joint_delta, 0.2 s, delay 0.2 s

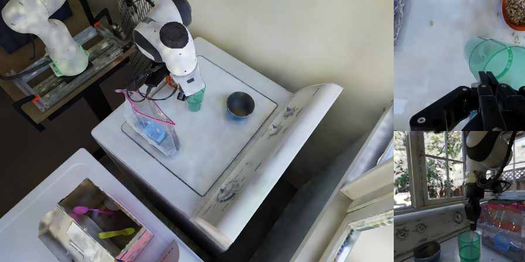R joints 10 20 -1 -100 13 118 -21, 619 154 170, -7 20 -98, -37 91 21, 2. Camera 1019 -249 984, -30 33 -89, 74 67 0

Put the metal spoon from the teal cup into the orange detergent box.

R501493501484499513504498
